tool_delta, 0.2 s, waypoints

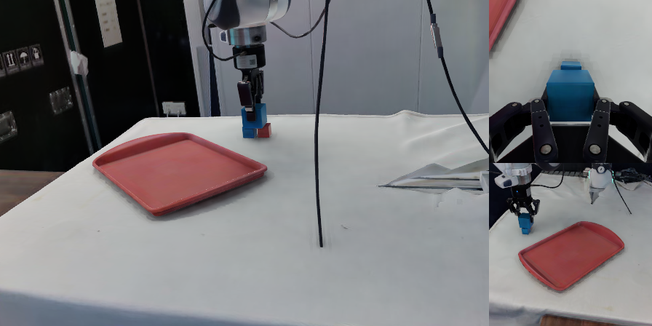R -7 323 1102, 0 100 0, 29 0 96, 51. Camera 382, -4 38 93, 100 10 0

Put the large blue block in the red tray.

R501498492500500500460
